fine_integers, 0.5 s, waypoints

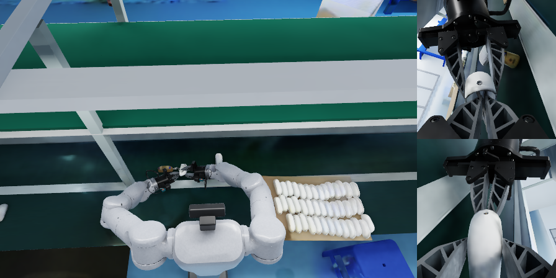R 481 127 69, 20 93 -30, 43 19 88, 30. L 478 149 65, 51 -84 -20, -42 -4 -91, 3. Camera -173 9 1390, 55 -3 -83, -4 -100 0
48091,12709,6891,-7332,-23396,-17943,3018,47764,14877,6461,-10684,20982,-19235,285

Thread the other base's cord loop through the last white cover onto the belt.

48097,12712,6901,-7333,-23395,-17947,1601,46807,14828,7109,-10702,20993,-19219,0
